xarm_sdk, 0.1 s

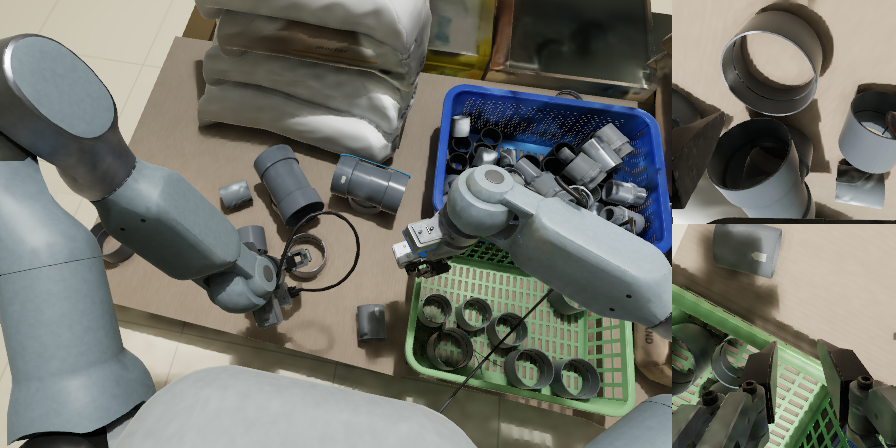R 358 -120 200, -9 14 -99, 86 51 -1, 28. L 344 154 128, 40 -4 -92, -42 88 -22, 98. Camera 107 -6 1026, 36 7 -93, 18 -98 0
right.set_servo_cartesian([357.8, -120.4, 199.7, -179.6, -9.8, 120.3])
right.set_gripper_position(233)
left.set_servo_cartesian([343.8, 154.4, 127.7, -166.5, 19.5, -149.9])
left.set_gripper_position(824)

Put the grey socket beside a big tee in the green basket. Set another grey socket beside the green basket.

right.set_servo_cartesian([365.0, -59.8, 201.7, -180.0, -11.1, 133.8])
right.set_gripper_position(239)
left.set_servo_cartesian([350.4, 221.7, 115.1, -166.0, 24.1, -151.1])
left.set_gripper_position(831)
